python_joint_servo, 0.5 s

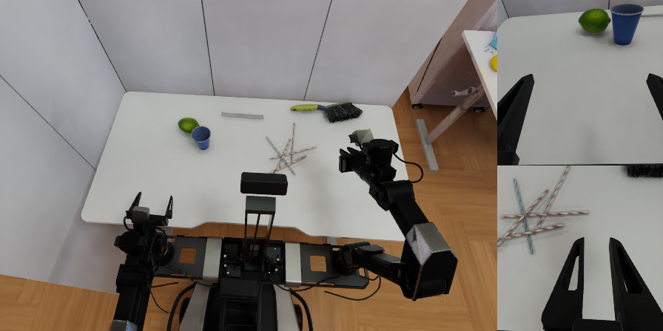R joints 12 67 -55 20 2 -4, 276 -268 212, 81 19 -56, 25 -97 4, 22. L joints 2 1 0 0 -3 3, 125 324 111, 100 -3 -6, -3 -100 -7, 97. Camera -191 24 949, 47 1 -88, 5 -100 2
right.servo_j([0.204, 1.166, -0.952, 0.354, 0.036, -0.068])
right.gripper.move(0.022)
left.servo_j([0.028, 0.017, -0.009, -0.004, -0.047, 0.054])
left.gripper.move(0.097)

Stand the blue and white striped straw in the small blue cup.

right.servo_j([0.317, 1.506, -1.286, 0.511, 0.028, -0.050])
